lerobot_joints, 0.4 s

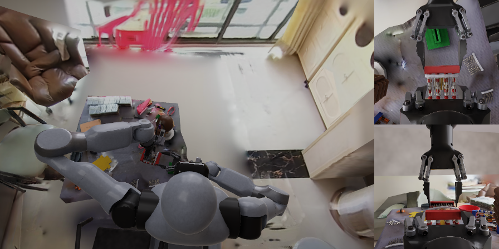R joints -35 54 -42 102 37 12 -21, 330 182 138, 17 98 1, 98 -17 0, 71. L joints 111 34 -68 -123 -33 41 54, 338 222 149, 0 -1 -100, -98 17 0, 61. Camera -130 -1 1291, 52 3 -86, 8 -100 1
{"right_j1.pos": -34.8, "right_j2.pos": 54.0, "right_j3.pos": -41.9, "right_j4.pos": 101.6, "right_j5.pos": 36.9, "right_j6.pos": 12.2, "right_j7.pos": -21.3, "right_grip.pos": 79, "left_j1.pos": 110.9, "left_j2.pos": 34.3, "left_j3.pos": -68.3, "left_j4.pos": -123.3, "left_j5.pos": -33.1, "left_j6.pos": 40.6, "left_j7.pos": 53.8, "left_grip.pos": 68}

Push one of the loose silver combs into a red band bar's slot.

{"right_j1.pos": -34.8, "right_j2.pos": 54.0, "right_j3.pos": -41.9, "right_j4.pos": 101.6, "right_j5.pos": 36.9, "right_j6.pos": 12.2, "right_j7.pos": -21.3, "right_grip.pos": 60, "left_j1.pos": 108.3, "left_j2.pos": 36.1, "left_j3.pos": -63.1, "left_j4.pos": -123.4, "left_j5.pos": -37.2, "left_j6.pos": 38.2, "left_j7.pos": 49.0, "left_grip.pos": 53}
